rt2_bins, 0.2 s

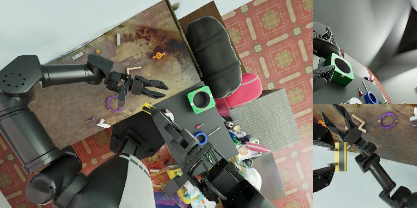R 362 129 390, 1 83 -56, 1 56 83, 39. L 438 134 168, 47 -87 -11, -67 -28 -69, 43. Camera 416 173 819, -8 -7 -99, 66 -75 0

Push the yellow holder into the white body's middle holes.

0 135 130 131 131 134 121 255 128 128 128 128 128 128 135
